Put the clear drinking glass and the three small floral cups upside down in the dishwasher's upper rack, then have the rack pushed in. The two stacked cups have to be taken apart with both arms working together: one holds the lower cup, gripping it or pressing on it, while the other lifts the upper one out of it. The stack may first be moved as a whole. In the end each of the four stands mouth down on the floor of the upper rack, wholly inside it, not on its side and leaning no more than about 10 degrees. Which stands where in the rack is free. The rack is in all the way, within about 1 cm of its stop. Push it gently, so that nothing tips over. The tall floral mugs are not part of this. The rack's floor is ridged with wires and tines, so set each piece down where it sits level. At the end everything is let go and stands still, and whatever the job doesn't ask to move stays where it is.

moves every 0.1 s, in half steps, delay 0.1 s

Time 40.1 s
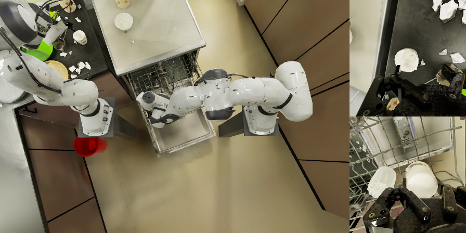C580 R460840322489599499505500400062e546695306 L352760413519597516425525439088e382618326

R498516499 L499510502
R496516500 L501510503
R496510500 L499506502
R496504500 L500502504
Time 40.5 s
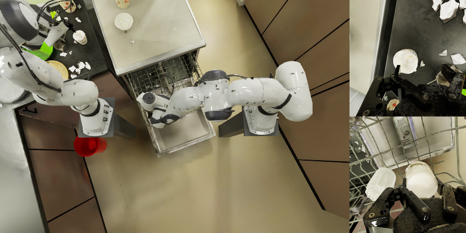C580 R460843322489599499505500400062e546698306 L352762413519597516425525439088e382619328

L500498504
hold
hold
hold
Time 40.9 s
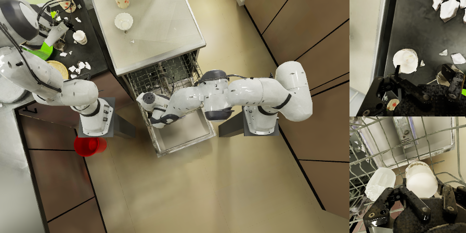C580 R459843322489599499505500400062e546698306 L352762413519597517425525439088e382619328

hold
hold
hold
R497522501 L502510504500502500460
R495542501 L503520506500502500460
